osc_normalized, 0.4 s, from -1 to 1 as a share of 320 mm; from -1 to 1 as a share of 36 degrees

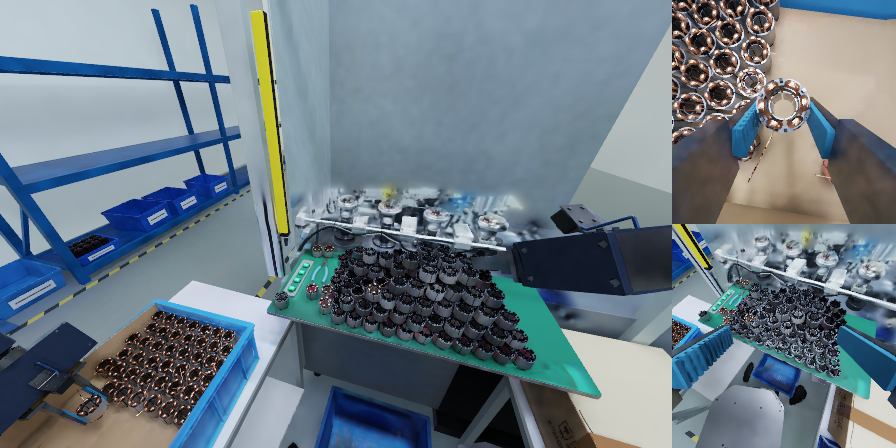R 387 -248 536, 75 11 -65, 14 -99 0, 92. L 357 486 194, -5 -45 -89, -99 13 -1, 36. Base. Camera 143 0 738, 86 -1 -51, -1 -100 0

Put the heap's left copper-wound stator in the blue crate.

[0.000, 0.000, 0.000, 0.000, 0.000, 0.000, -0.99, -0.183, 0.080, -0.049, -0.024, 0.014, -0.082, 1.00, 0.000, 0.000, 0.005]
